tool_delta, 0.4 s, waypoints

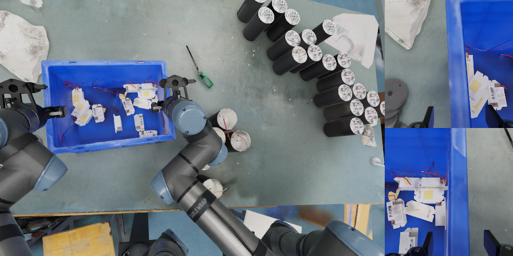R 78 729 200, -7 93 37, 99 1 17, 63. L -311 727 151, -5 93 37, 99 0 13, 64. Camera 935, 23 96 14, 97 -23 0

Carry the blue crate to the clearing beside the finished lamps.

R496500507499500500449 L497501507500500500444
